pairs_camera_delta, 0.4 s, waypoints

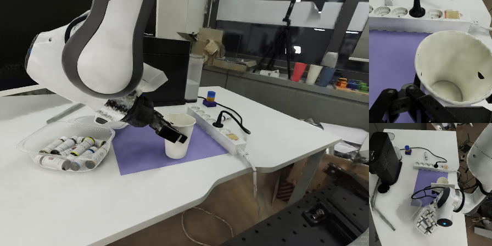R -20 26 522, 66 41 63, 48 42 -77, 75. Camera 321, 11 -90 -43

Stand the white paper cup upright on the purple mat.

position x=-2 y=+1 z=+2 rotation rx=+0.0 ry=-0.4 rz=+0.4 grip=-1
